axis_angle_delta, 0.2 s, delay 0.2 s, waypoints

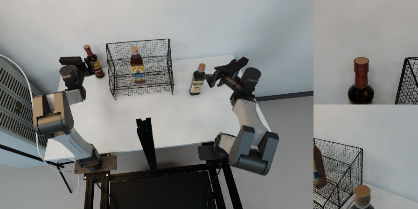R 331 -295 241, 86 50 -8, 51 -86 1, 74. L 501 328 199, 99 -12 -4, -12 -99 2, 55. Camera -178 1 893, 49 -3 -87, -10 -100 -2

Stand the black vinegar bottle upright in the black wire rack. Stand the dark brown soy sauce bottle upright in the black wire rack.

right position: -0.1 0.0 -0.8; rotation: 0.75 -0.03 0.66 2.5
left position: 1.0 0.8 0.5; rotation: 0.35 -0.93 -0.13 2.5; gripper: 5.6
